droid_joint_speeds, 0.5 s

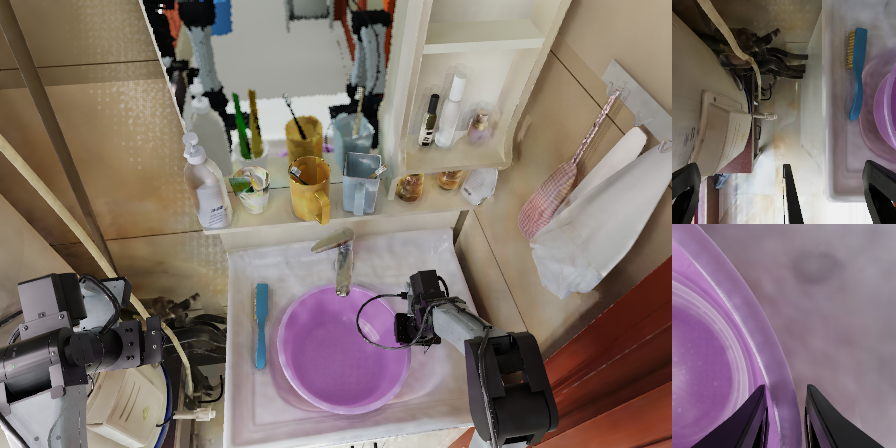R joints 0 104 56 -28 -9 9, 350 -222 3, 24 15 -96, -10 -98 -18, 24. L joints 14 77 98 -83 7 11, 278 298 309, 48 -1 -88, 2 -100 2, 98. Camera -26 2 958, 61 -8 -79, -13 -99 0

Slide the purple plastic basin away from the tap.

[-0.01, -0.03, 0.02, -0.05, 0.02, -0.02, 0.94, 0.00, 0.00, 0.00, 0.00, 0.00, 0.00, 0.00]
